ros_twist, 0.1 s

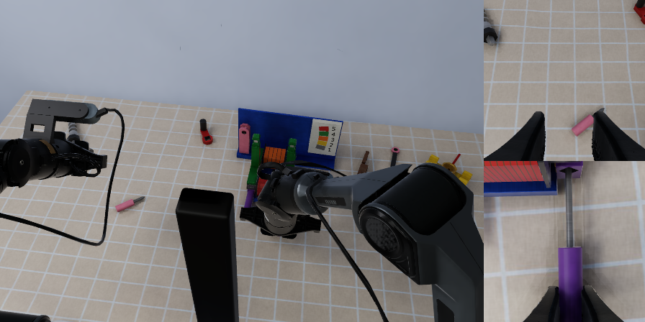R 313 -49 20, 34 -1 -94, -5 -100 0, 14. L 287 298 206, 72 2 -69, 2 -100 0, 27. Camera -191 -49 766, 67 10 -74, 15 -99 0

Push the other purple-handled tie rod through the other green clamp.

right_twist: {linear: {x: 0.023, y: 0.000, z: 0.000}, angular: {x: 0.00, y: 0.00, z: 0.00}}
right_gripper: {position: 0.000}
left_twist: {linear: {x: 0.000, y: 0.000, z: 0.000}, angular: {x: 0.00, y: 0.00, z: 0.00}}
left_gripper: {position: 0.028}
